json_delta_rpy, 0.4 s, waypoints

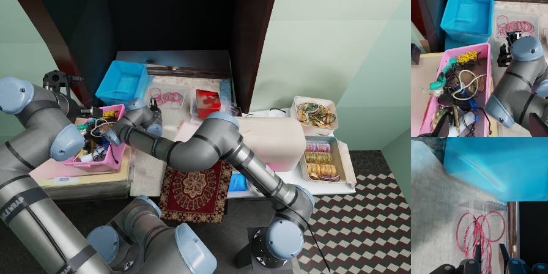R 734 221 62, 89 14 -42, 43 0 90, 22. L 373 356 427, 50 0 -87, -1 -100 0, 87. Camera -115 -22 1050, 53 -3 -84, -3 -100 1

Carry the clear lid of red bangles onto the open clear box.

{"right": {"position": {"x": -38.8, "y": 3.7, "z": 21.7}, "rotation": {"roll": 0.3, "pitch": -0.2, "yaw": -0.2}, "grip": 0.37}}
